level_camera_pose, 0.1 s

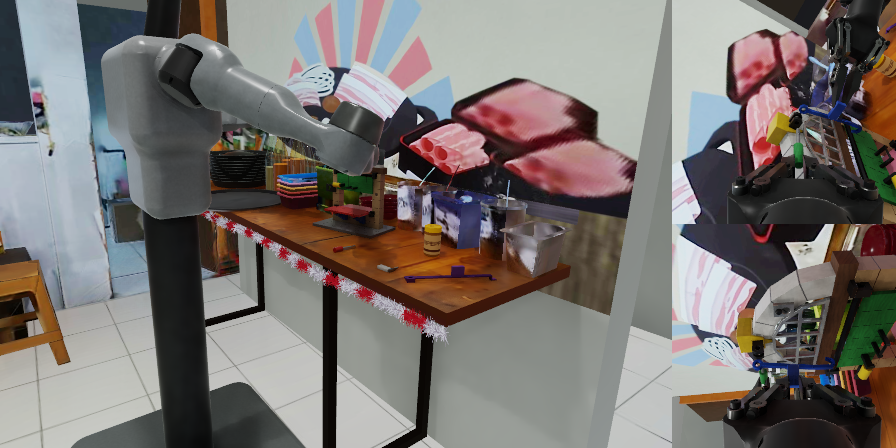R 32 135 1431, -10 6 99, -4 100 -7, 13. L -3 95 1522, 95 25 -20, -31 87 -38, 11. Camera 399, 0 25 97, 100 -1 0
R508534608490506599496600493013 L499524630595525480469587462011

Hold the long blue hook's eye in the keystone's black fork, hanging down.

R508534609490506599495600493000 L499524631595525480469587462000
